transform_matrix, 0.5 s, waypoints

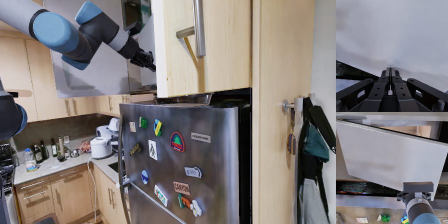R 564 -87 91, 86 1 -52, 1 -100 0, 1. Camera 102 -634 -3, 69 71 -13, 71 -70 -6
matrix: 0.518 0.008 0.856 0.564 0.006 -1.000 0.006 -0.087 0.856 0.002 -0.518 0.091; gripper: 0.001

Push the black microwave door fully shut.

matrix: 0.455 0.029 0.890 0.604 0.015 -1.000 0.025 -0.098 0.890 0.002 -0.456 0.093; gripper: 0.000
